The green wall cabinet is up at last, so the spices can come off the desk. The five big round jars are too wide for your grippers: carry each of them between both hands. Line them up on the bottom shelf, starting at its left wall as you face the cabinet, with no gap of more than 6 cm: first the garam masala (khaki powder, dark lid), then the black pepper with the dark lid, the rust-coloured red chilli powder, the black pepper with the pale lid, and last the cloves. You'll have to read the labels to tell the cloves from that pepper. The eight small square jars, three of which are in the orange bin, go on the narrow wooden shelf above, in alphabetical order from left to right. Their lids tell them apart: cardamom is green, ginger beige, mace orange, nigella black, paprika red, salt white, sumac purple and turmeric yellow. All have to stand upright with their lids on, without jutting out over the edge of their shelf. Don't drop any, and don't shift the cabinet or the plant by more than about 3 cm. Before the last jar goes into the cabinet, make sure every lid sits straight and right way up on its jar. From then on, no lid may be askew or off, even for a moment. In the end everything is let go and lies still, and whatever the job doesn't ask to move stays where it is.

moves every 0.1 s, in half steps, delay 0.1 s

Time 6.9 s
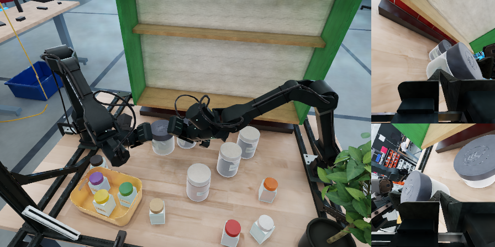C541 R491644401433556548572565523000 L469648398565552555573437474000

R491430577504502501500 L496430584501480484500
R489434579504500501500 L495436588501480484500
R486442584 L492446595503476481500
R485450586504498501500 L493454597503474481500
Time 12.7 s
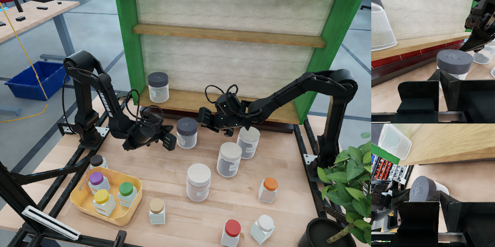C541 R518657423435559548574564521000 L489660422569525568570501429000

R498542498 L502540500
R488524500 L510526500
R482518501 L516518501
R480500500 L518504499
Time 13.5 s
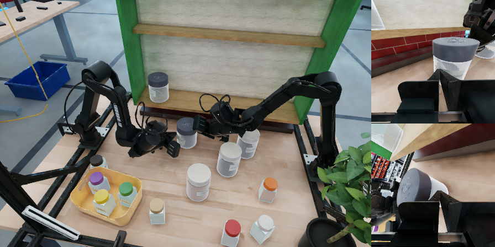C541 R515664423437560549576562521000 L492668422568525569571502429000

R489490496 L508496497
R489490496 L508496497
R489490496 L508496497
R489490496 L508496497
R489490496 L507496495
R491490495 L507496495
R489490494 L508496497
R491492493 L507496495
R489488496 L508492497
R487484494 L510488496
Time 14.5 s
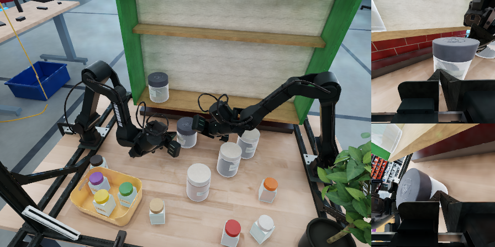C541 R514664423439561550577561520000 L492668422567525570571503430000

R487470494 L508478497
R489458494 L507468495
R490444492501500504500 L505450495497498496500
R490432490 L505438493
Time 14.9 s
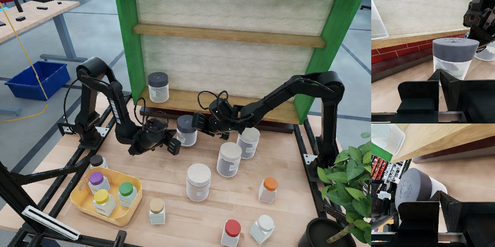C541 R515660423439562550577560520000 L492663422567525570571504430000

R490438492 L505446493
R490452492499500506500 L503460495
R489472494 L505478495
R489482494 L505490495
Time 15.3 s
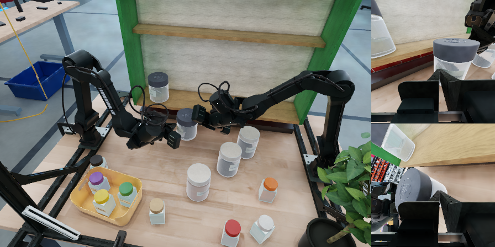C541 R514651423440561551578560519000 L492655422567524571572503431000

R491490495 L505496495
R491490495 L506496497
R489490496 L507494495
R489490494 L506496497
R489488494 L506496497
R489488494 L506498497
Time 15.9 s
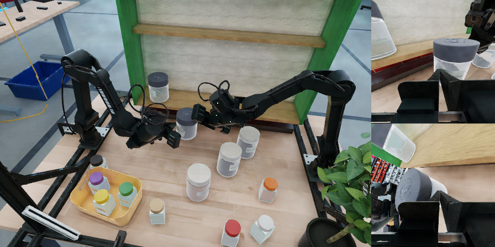C541 R514651423440561552577561518000 L492654422567524571572503431000

R491490495 L505496495
R491488495 L505496495
R489484494 L505490495500500498500
R489478494 L505484495
R489454494501500504500 L504462497
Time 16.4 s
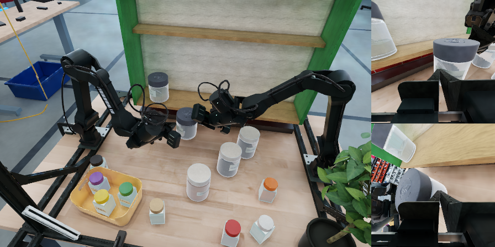C541 R514650423440561552577561518000 L492653421566524571572503431000

R489436494 L500442498498498498500
R486410502501502504500 L495416505498494498500
R484394511501502504500 L490398514497492496500
R483396529 L489404532499492496500
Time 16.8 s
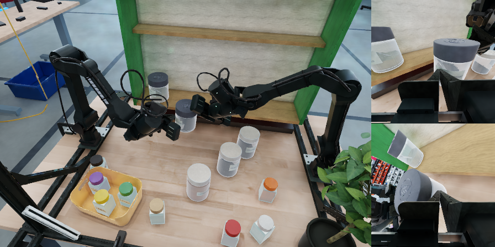C541 R513638424441561553578560517000 L490641422564524573574503433000

R483412542501500504500 L491418544500492498500
R484438562502500502500 L493444562500490500500
R483456574 L495458574500488498500
R483478590502496502500 L499482587500486498500
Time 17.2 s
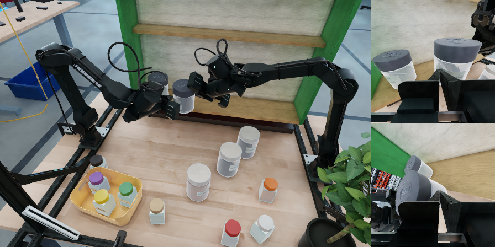C541 R511623435442560556578561515000 L488626433558523578580502440000

R482496596502494502500 L502500595500484498500
R482516582502492502500 L506518580500482498500
R483526566503490504500 L507528562500482498500
R483532531500490502500 L507534531500488498500
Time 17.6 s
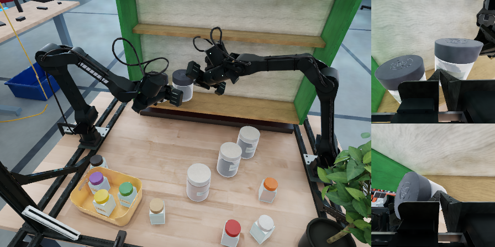C541 R510624455442559556578560517000 L488627451547522585587503451000

R483532507500492502500 L508534511500494498500
R484526493500494502500 L508528499
R486524488498494502500 L508522497
R485512486499494504500 L508510497
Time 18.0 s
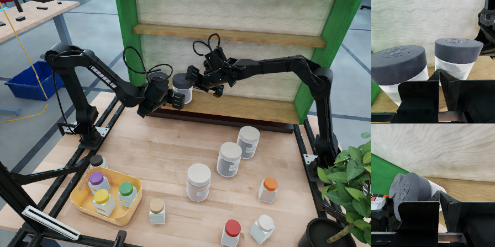C541 R510631459441559555578560518000 L488634454542522588590503456000

R487502486500494502500 L508502497
R487500486500494502500 L508500497
R487498486498494502500 L508498497
R487500486498494502500 L508498497
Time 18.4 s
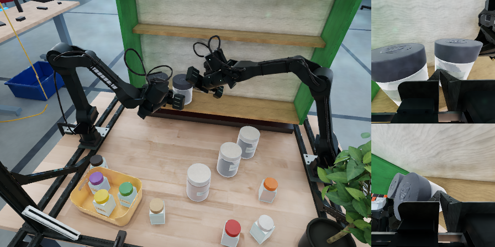C541 R509631460441559555577561519000 L488635454542521588590503456000

R485498486 L508500497
R487500486 L508498497
R487498486 L506498497
R487500486 L508498497
R504504501 L498502498
R521510517 L490506500
R522506508498498500500 L487504494
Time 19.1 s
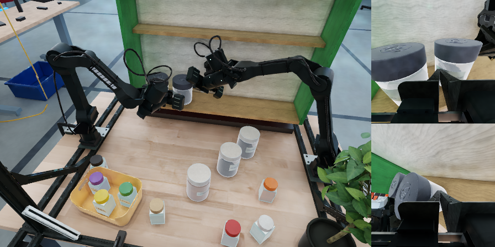C541 R510632459438558553576562520000 L488635453544522587589502455000

R520498500498504498500 L484502491496502501500
R522486474491512497500 L487496470492504503500
R528486450485520497500 L488494453489508504500
R529488420484522499500 L495496428487512504500
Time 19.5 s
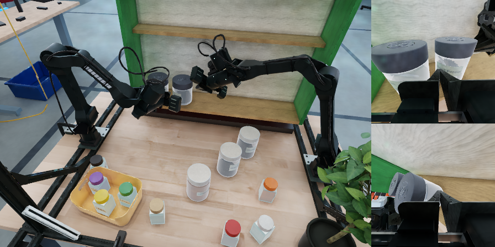C541 R514631457441561553577562515000 L485635449547526585587501452000

R528494404486520500500 L501498414487514504500
R522502395488516500500 L510500405489516504500
R518504393490514500500 L512502407490516504500
R516508392492512501500 L514508406492516503500
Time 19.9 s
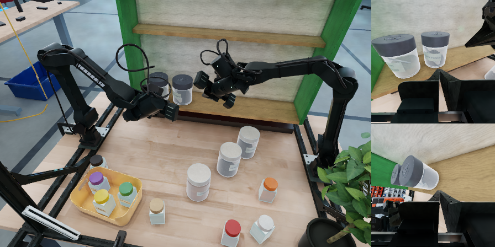C541 R519629438449566555579562499000 L485635432554534577582499443000

R514510392494512501500 L516508408492514501500
R512512392494510501500 L518510407492514499500
R510512393496508503500 L518510407492514499500
R510516393496508503500 L520510407492512501500
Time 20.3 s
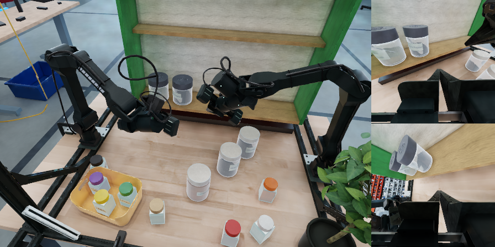C541 R522631416453568557578562491000 L488637413561539569576496435000

R508516393497508505500 L520512407492512501500
R510518393499506504500 L520512407492512499500
R508520393499506504500 L518514407492514499500
R508522393499506504500 L518514407490512500500
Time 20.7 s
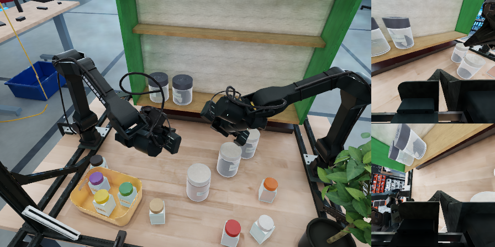C541 R524634394454567559576563487000 L492640394567543561570493429000

R506522393501506506500 L520516407488512500500
R506524395503504508500 L520518407488512500500
R506528395503504508500 L518520407486512500500
R505534404504506510500 L514524420484512501500
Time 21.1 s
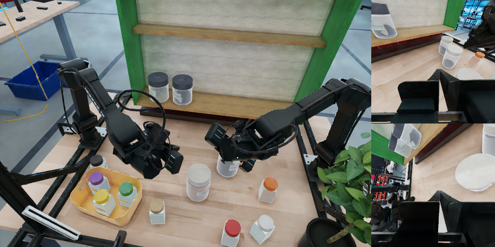C541 R526638373454564562573567486000 L496643375571547552563488424000

R503536414504506511500 L513526433484510501500
R502532443504504513500 L509526456486508502500
R500528467504504511500 L506522475486506502500
R500516490503504506500 L503514491492504501500
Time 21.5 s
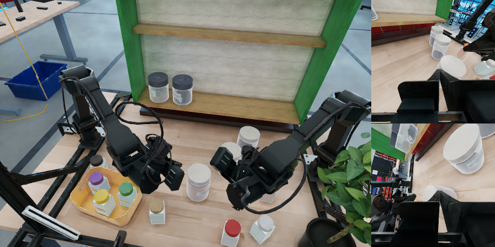C541 R527645358451558565567573486000 L497649363574553542559480422000

R499508496 L502504498
hold
hold
hold
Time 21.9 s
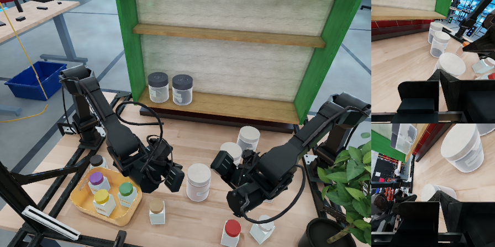C541 R527646358451556567566574486000 L498650362574554540558478421000

hold
R497522496 L502518498
R495544497 L502540498
R495562497 L502560498
R498566498 L502566498
R498554498 L502554498
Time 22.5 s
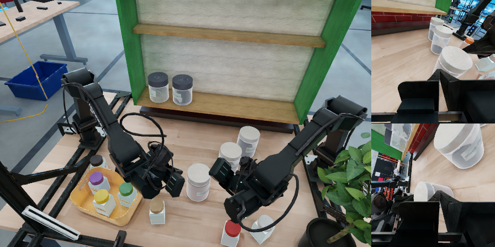C541 R526655357451556567566574486000 L498658362574554540558478422000

R496540499 L504538497
R488522502 L511522496
R483514505 L517514495
R479500508502500502500 L519500495
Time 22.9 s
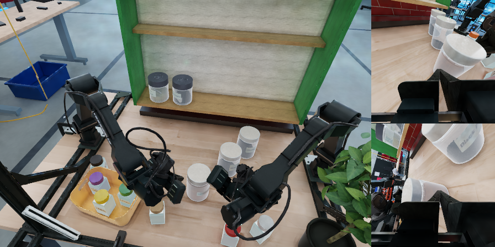C541 R525662357451556567566574486000 L499665362574554540558478421000

R480490503 L521490494
R488494502 L513490496
R494496501 L506496499
R496496501 L504496499
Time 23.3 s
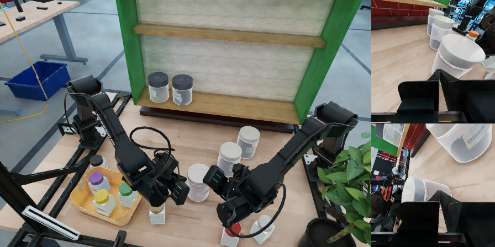C541 R523662358451556567567573488000 L501665361573555540558480421000

R496496501 L504496499
R494496501 L506498497
R496498501 L506498499
R496496501 L504496499
R496496501 L504498499
R494498503 L504498499
R494492503 L506492499
R494484503 L506486499
R495470505 L506470501498498498500
R497458507 L504458501498496498500
R498444521499498504500 L507446515497490496500
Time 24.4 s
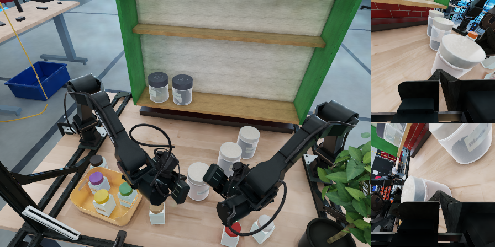C541 R523660358452557567568572487000 L501662361573555540558481421000

R500438536 L507442527497486496500
R503450538 L507452531500488498500
R501464528500500502500 L506464525500492498500
R497480515 L506482513
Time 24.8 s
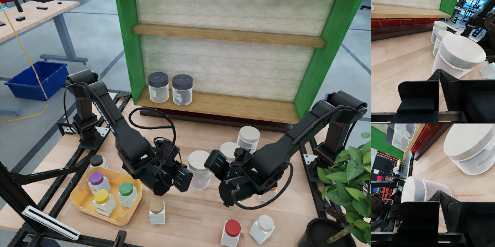C541 R524650364451557566568572488000 L502653366570555546564481425000

R497488505 L507490503
R496494501 L506496499
R494494501 L506494499
R496494503 L504496499
R496494503 L504496499
R496494501 L504496499
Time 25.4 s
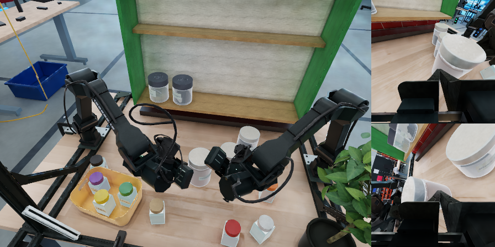C541 R524649365451557566568572489000 L502652367570555546564481426000

R496494501 L504496501
R495490505 L507492503
R495486509 L507488507497498496500
R498476525 L508476523497494496500
R501464538501498504500 L509468537498490498500
R504450568 L511454561498488498500
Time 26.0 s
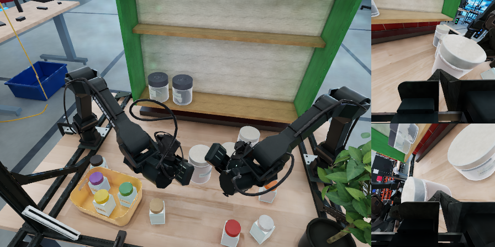C541 R524647368451557566569572489000 L502649370569555548566481427000

R507442588503498504500 L514446579499486496500
R509442598 L516444591499484496500
R509444600503498504500 L516448593499484496500
R508448602501496504500 L515454597498484498500
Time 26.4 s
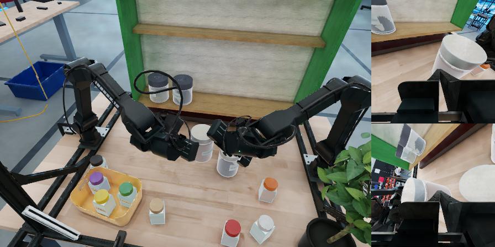C541 R526637385450556566569572491000 L505640386564555554573481434000

R508454602501494504500 L517458597498484498500
R508456602501494504500 L517462597499484496500
R505460601501494504500 L517464597499484496500
R506464603500494502500 L519466598499484496500
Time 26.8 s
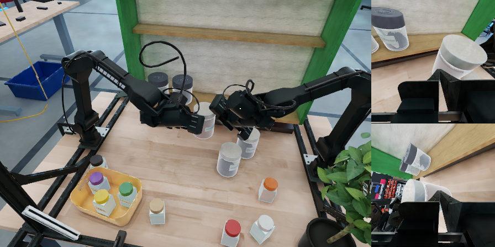C541 R529629407449556566569572492000 L507632406557555561580480443000

R506468603502492502500 L519470598498484498500
R505472601503490504500 L519474598497484496500
R503474601503490504500 L519478598499482496500
R501482601500488502500 L521484598499480496500
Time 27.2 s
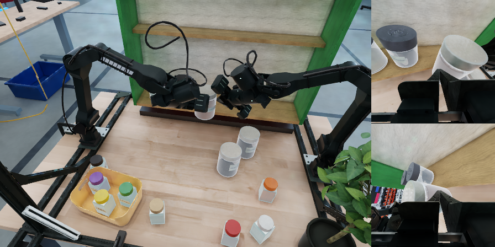C541 R532624430447555565569572494000 L511627426550555567586480453000

R499488602500486502500 L521488598500478498500
R497498586503484504500 L520500580500476498500
R494508568503484504500 L519508564497474496500
R490520534502488502500 L514520532497482496500
